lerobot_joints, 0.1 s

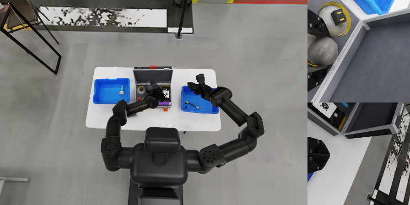R joints -77 -67 86 -102 -84 30 -5, 569 -233 201, 61 37 -71, 52 -86 0, 0. L joints -60 13 -86 -71 107 -15 81, 574 82 78, 55 37 -75, 57 -82 0, 58. Camera 26 19 1330, 31 2 -95, 5 -100 0
{"right_j1.pos": -76.9, "right_j2.pos": -66.8, "right_j3.pos": 86.4, "right_j4.pos": -101.9, "right_j5.pos": -84.3, "right_j6.pos": 30.3, "right_j7.pos": -5.0, "right_grip.pos": 0, "left_j1.pos": -59.7, "left_j2.pos": 12.8, "left_j3.pos": -86.5, "left_j4.pos": -71.5, "left_j5.pos": 107.0, "left_j6.pos": -14.5, "left_j7.pos": 81.4, "left_grip.pos": 56}

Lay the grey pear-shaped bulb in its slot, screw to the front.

{"right_j1.pos": -77.1, "right_j2.pos": -66.8, "right_j3.pos": 86.3, "right_j4.pos": -102.0, "right_j5.pos": -84.5, "right_j6.pos": 30.5, "right_j7.pos": -5.2, "right_grip.pos": 0, "left_j1.pos": -59.7, "left_j2.pos": 12.7, "left_j3.pos": -86.5, "left_j4.pos": -71.4, "left_j5.pos": 107.0, "left_j6.pos": -14.5, "left_j7.pos": 81.2, "left_grip.pos": 45}
